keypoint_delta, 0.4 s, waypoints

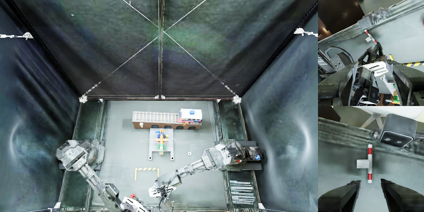R 26 1191 -2, 6 96 -26, -97 0 -24, 31. L -60 1031 -59, 43 90 0, -81 39 44, 44. Camera 1228, 0 90 44, 100 0 0

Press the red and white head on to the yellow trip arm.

R502520495497499500506500502 L500500500496502502504498498
